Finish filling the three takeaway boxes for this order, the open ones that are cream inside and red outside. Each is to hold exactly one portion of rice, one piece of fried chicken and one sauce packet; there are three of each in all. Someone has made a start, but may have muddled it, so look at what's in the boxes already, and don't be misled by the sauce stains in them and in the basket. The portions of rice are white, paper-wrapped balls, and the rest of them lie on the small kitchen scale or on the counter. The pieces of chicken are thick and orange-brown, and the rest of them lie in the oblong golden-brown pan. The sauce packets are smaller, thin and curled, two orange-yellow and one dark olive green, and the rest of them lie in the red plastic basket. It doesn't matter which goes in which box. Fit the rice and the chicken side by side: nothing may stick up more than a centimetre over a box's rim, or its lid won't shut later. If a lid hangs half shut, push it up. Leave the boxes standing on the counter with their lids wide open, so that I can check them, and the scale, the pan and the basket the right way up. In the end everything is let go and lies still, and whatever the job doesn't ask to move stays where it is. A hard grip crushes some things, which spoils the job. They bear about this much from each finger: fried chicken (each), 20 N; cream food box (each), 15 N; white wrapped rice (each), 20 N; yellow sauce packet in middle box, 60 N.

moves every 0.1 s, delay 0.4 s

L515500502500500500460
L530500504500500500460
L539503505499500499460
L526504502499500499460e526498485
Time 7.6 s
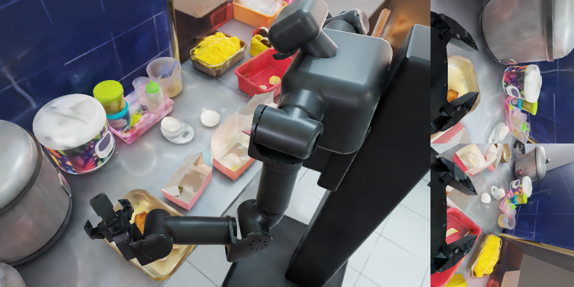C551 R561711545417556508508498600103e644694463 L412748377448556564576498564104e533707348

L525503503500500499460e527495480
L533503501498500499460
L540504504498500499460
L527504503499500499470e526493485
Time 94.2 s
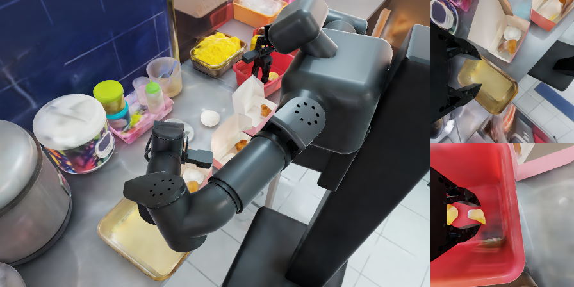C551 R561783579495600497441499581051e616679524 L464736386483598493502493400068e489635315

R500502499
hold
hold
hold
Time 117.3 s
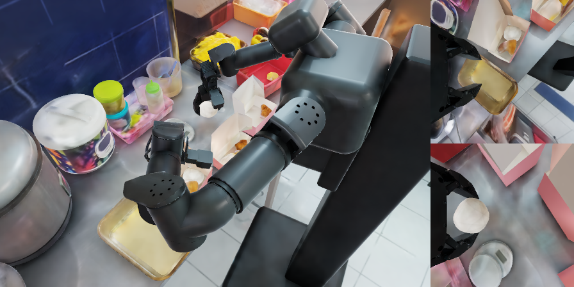C551 R496773517497599510406500465088e578683520 L464736386483598493502493400068e489635315

R499498501
R498498501
R498498500
R498498500
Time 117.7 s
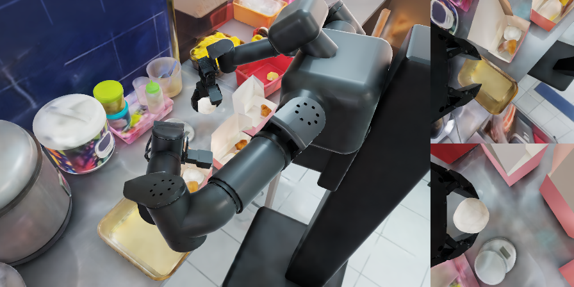C551 R495771518496599510406500465088e578681520 L464736386483598493502493400068e489635315

R499498500
R499498500
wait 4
R501497502e502498502
R503490509500497502500e509494509
R507479518501492505500e519486517
R512468525501488507500e530478524
R519458526502485508500e537471527
R527451525503483507500e543464527
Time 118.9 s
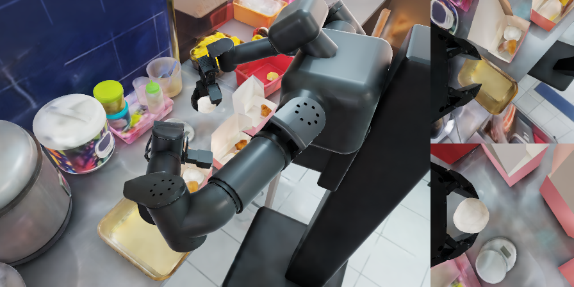C551 R495769519495599510407499463088e580679523 L464736386483598493502493400068e489635315

R536447518503480506500e547458524
R544445511503478505500e550453519
R552447503504478502500e550449513
R558452495504478499500e548449506
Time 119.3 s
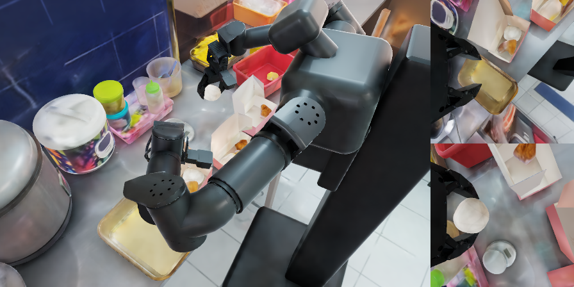C551 R503753528483598509418491444088e594668531 L464736386483598493502493400068e489635315

R560458489503479497500e543451500
R558465487503481496500e538455496
R552473487502484495500e531463493
R541481488501489495500e522473493
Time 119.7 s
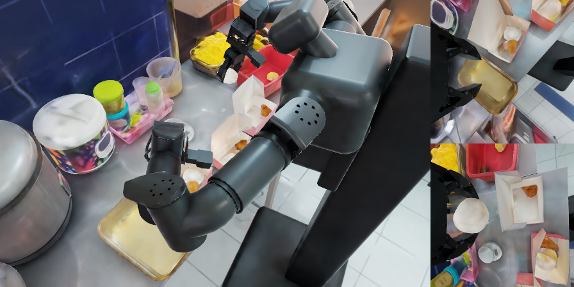C551 R524732529477597506440491420088e612650537 L464736386483598493502493400068e489635315

R524489493501494497500e513484495
R510497497500497499500e505492498
R504501498
R502501499
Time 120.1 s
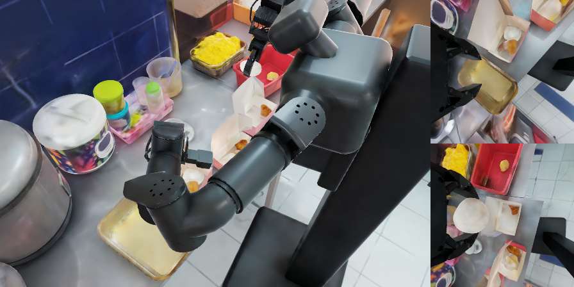C551 R544720524483598504460497409088e625635536 L464736386483598493502493400068e489635315

hold
hold
hold
R501507499e498503501
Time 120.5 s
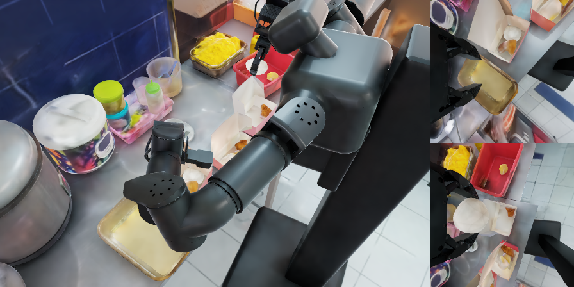C551 R547719523483598504462497407088e627632535 L464736386483598493502493400068e489635315

R501524497500501498500e495510502
R502545492e490518504
R506562485500500497500e488524504
R512569476499498497500e488529502
R515570466497497498500e490532500
R518563463497497498500e493530498
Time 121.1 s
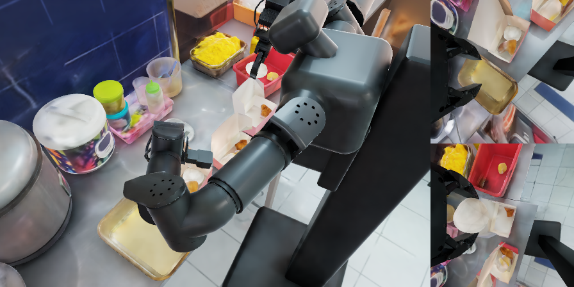C551 R547728523484599505461499408088e626636535 L464736386483598493502493400068e489635315

R517549465497497499500e495525497
R512530475497497500500e498515498
R507513487e499506499
R502503496
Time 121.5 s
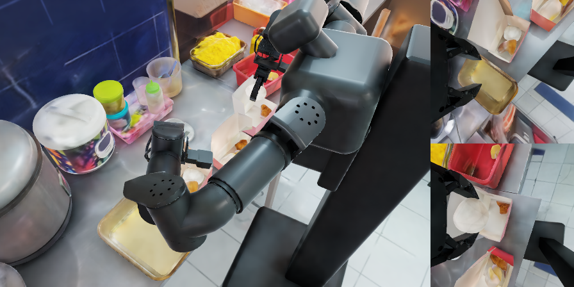C551 R550755513485599505464499407088e622645536 L464736386483598493502493400068e489635315

hold
hold
hold
hold
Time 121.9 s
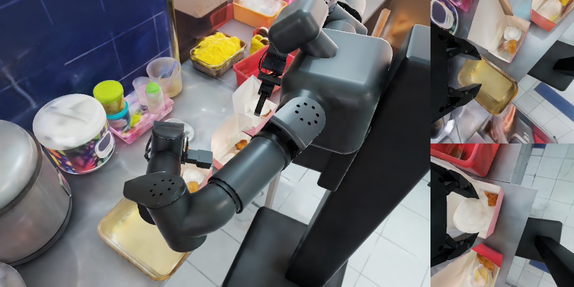C551 R554762507485599502467497406088e622650535 L464736386483598493502493400068e489635315

R497505501
R495510504
R494512507
R494512507
R494512507
R494512507
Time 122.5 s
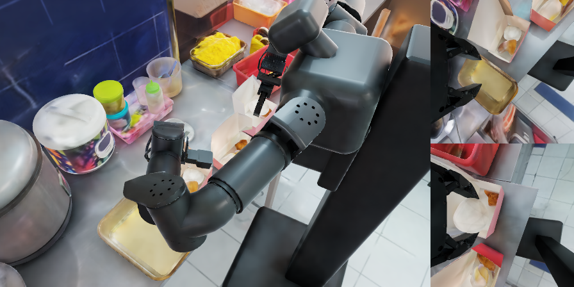C551 R552764508485599502467497406088e621652535 L464736386483598493502493400068e489635315

R494512507
R496508505
R498509503
R498511503
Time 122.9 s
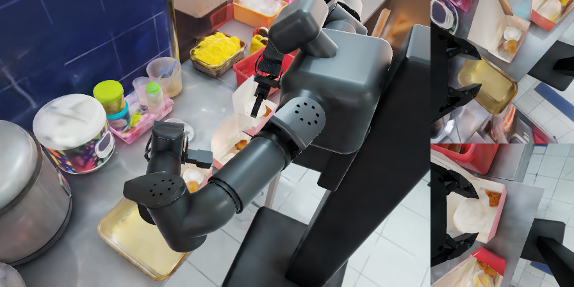C551 R550769511485599502467497406088e618655535 L464736386483598493502493400068e489635315

R498513502
R499512502
R500511501
R500510501
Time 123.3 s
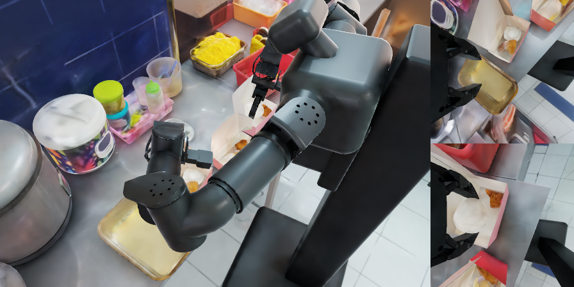C551 R548772512484599502467497406088e617658534 L464736386483598493502493400068e489635315

R500509501
R500507501
R500507501
R501507500
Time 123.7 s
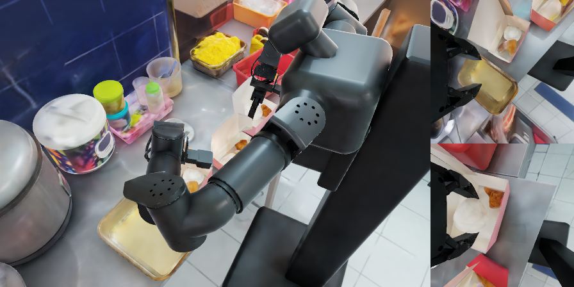C551 R547777513484599502467497406088e615661534 L464736386483598493502493400068e489635315

R501507500
R501506500
R501506500
R501505500
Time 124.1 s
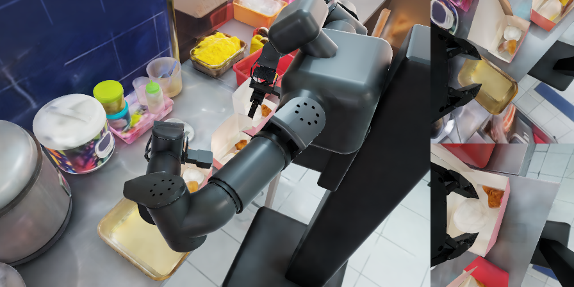C551 R547779513484599502467497406088e614662533 L464736386483598493502493400068e489635315

R501505500
R500505500
R501505500
R501505500
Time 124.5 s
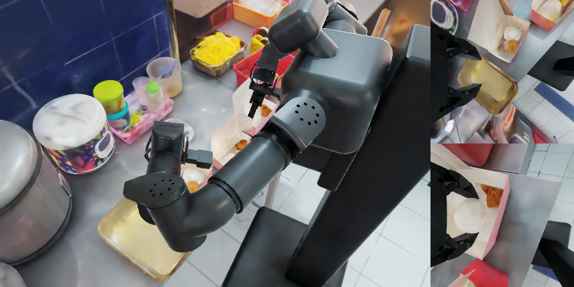C551 R547781513485599502467497406088e614664533 L464736386483598493502493400068e489635315

R501505500
R501505500
R501505500
R501505500
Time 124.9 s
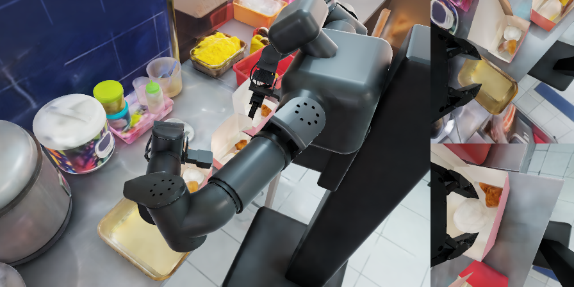C551 R547783513485599502467497406088e613664533 L464736386483598493502493400068e489635315

R500505500
R501503500
hold
hold
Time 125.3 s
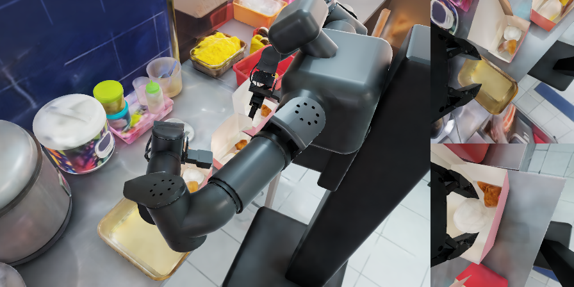C551 R547784513485599502467497406088e613665532 L464736386483598493502493400068e489635315

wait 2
R501501500500500500514
R500500500500500500508
R500500500500500500505
hold
